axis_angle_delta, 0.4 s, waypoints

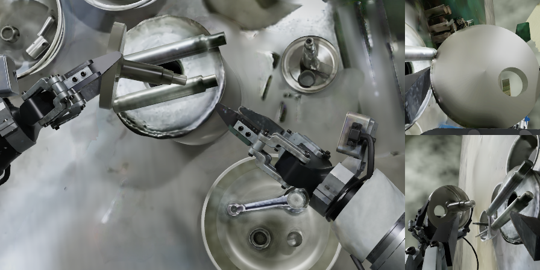R 379 -110 314, 62 77 -17, 9 -28 -96, 58. L 433 17 339, 57 -79 -23, -7 -32 94, 98. Camera 300 -194 880, 9 21 -97, 2 -98 -21

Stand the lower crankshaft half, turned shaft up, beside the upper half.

right position: -0.9 2.5 1.8; rotation: 0.95 0.28 -0.12 14.4; gripper: 6.0
left position: -0.8 0.1 -0.1; rotation: -0.88 0.11 0.47 17.4; gripper: 5.7
